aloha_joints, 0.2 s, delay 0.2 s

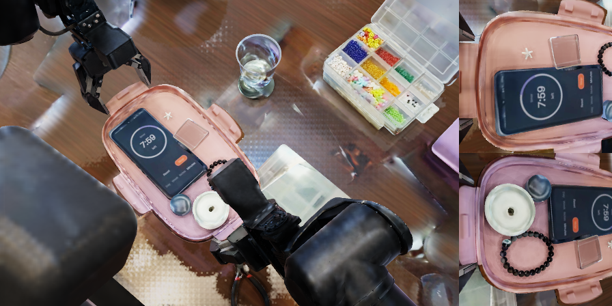R joints -52 -56 64 -141 -74 72 -4, 281 -77 154, 10 47 -88, 97 -23 -1, 81. L joints -33 70 -47 -121 10 27 -73, 353 220 150, -12 -45 -88, -97 23 1, 80. Camera 93 -199 1027, 30 22 -93, 60 -80 0
[-0.568, 1.216, -0.824, -2.117, 0.180, 0.468, -1.267, 0.75, -0.912, -0.977, 1.115, -2.457, -1.294, 1.252, -0.061, 0.76]

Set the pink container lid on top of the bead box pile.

[-0.618, 1.036, -0.841, -2.137, 0.080, 0.658, -1.305, 0.52, -0.980, -1.176, 1.212, -2.456, -0.993, 1.089, 0.297, 0.52]
